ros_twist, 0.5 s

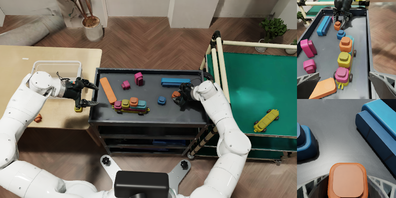R 601 -174 92, 30 54 -78, 88 -48 1, 42. L 470 244 298, 15 -77 -62, -99 -16 -4, 67. Camera 8 -3 1199, 45 0 -89, 4 -100 3

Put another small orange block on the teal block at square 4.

right_twist: {linear: {x: -0.051, y: 0.094, z: 0.151}, angular: {x: 0.00, y: -0.01, z: 0.29}}
right_gripper: {position: 0.000}
left_twist: {linear: {x: 0.000, y: 0.000, z: 0.000}, angular: {x: 0.00, y: 0.00, z: 0.00}}
left_gripper: {position: 0.068}
